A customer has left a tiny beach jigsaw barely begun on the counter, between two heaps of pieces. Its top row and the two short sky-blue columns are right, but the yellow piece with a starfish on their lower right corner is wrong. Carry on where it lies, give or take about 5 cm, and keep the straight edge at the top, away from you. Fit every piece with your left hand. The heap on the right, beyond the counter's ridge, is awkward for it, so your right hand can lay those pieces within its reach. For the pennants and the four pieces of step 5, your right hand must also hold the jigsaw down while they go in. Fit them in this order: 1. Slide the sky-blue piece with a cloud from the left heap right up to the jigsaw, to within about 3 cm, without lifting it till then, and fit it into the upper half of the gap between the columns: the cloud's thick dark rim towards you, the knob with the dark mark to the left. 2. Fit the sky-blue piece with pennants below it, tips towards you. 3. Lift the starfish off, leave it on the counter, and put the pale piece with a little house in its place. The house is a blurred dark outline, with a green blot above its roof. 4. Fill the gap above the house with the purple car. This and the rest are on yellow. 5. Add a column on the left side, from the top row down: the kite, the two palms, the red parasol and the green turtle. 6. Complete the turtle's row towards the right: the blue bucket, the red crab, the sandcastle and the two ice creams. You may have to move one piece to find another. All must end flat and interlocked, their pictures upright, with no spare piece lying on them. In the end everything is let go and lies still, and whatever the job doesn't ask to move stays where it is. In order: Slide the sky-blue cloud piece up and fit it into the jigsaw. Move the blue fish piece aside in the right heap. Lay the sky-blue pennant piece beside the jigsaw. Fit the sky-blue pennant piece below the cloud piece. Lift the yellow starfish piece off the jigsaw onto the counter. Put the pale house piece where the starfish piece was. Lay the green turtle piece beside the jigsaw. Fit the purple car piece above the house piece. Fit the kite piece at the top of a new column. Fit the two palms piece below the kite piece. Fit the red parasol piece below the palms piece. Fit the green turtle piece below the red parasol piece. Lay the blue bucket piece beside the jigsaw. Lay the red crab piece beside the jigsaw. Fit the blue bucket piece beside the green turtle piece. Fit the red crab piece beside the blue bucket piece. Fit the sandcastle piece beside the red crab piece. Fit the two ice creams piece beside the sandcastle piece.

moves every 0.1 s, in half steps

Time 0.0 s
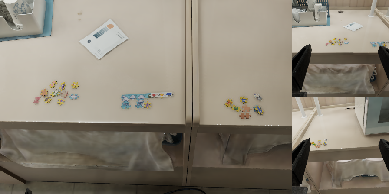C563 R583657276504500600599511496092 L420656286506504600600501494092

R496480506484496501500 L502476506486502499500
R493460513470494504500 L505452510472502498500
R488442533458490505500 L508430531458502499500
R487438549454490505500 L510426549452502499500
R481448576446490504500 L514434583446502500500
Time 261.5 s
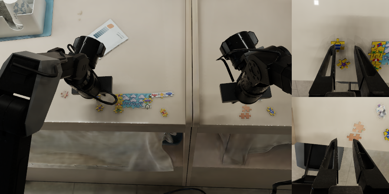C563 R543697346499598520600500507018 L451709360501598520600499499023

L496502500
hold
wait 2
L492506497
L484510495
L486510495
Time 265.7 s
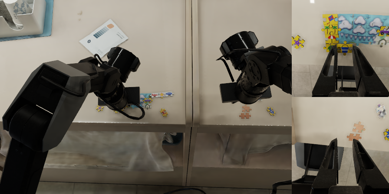C563 R543697346499598520600500507018 L469708351501598521600499499019

L500512496
L500508498
L498506498
L498506498
L500506498
L500506498
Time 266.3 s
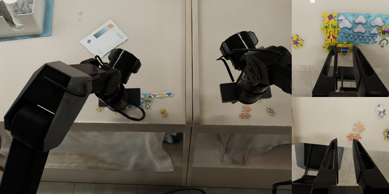C563 R543697346499598520600500507018 L469708351501598520600499499019

hold
hold
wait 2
L500504496500504500500
L499508492500508500500
L501508492498506500500
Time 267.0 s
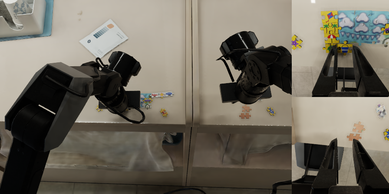C563 R543697346499598520600500507018 L469710350501598520600500497019

L504508494
L504504498
L502502498
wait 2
L502492500
L504484504
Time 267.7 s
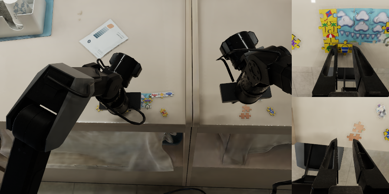C563 R543697346499598520600500507018 L469711349500598519600500497019

L497478508
L489474515
L491484509
L496494506
L502504500
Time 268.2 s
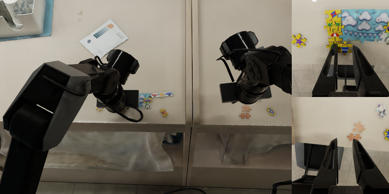C563 R543697346499598520600500507018 L468709350500598519600501496019

L504506498
L504502498
hold
hold
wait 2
L502502500502498500500
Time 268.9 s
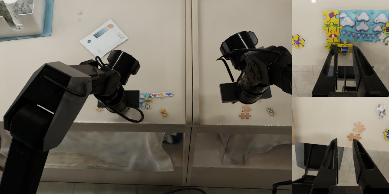C563 R543697346499598520600500507018 L469709350501598520600500496019

L504506498
L506510494
L506510494
L502506496
L498504498
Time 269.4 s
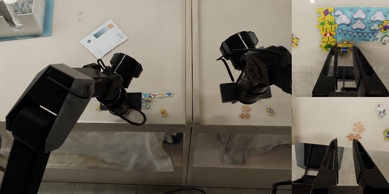C563 R543697346499598520600500507018 L470710349501598520600499497019

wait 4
L500494502
L502486506
L493480511500496500500
L485476517
L487486511
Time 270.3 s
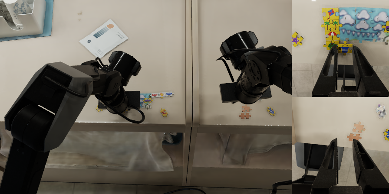C563 R543697346499598520600500507018 L468709349500598519600500498019

L494496504
L502502500
L504504498
L504502498
hold
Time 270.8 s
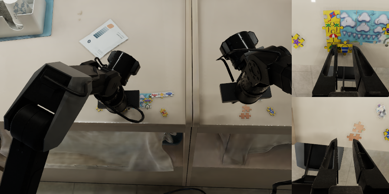C563 R543697346499598520600500507018 L468709350500598520600500498019

hold
L502496502
L502496502
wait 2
L502502498
L504508496500502500500
L506510496
L504510494
L502508496
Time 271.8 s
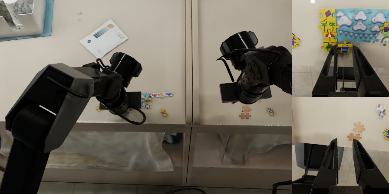C563 R543697346499598520600500507018 L470710349501598521600500497019

L500506498
L500504498
hold
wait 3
L500502500498500500514
hold
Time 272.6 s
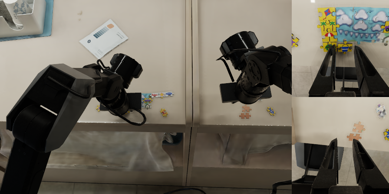C563 R543697346499598520600500507018 L470711349501598520600500497027

L500500500500500500496
L498500498500500500490
L500498500500500498495
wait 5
L502492504
L502486506
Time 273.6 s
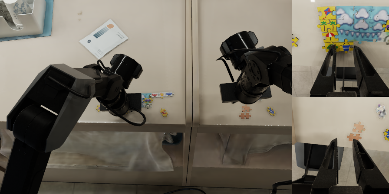C563 R543697346499598520600500507018 L470711348501598519600500497022

L498490504500500502487
L497494508500500500487
L496504506500500500494
L496510504
L498514502
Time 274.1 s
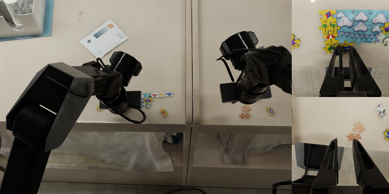C563 R543697346499598520600500507018 L470710349501598520600500498008

L498516502
L498512500
L498508500
L500498502
L500490504
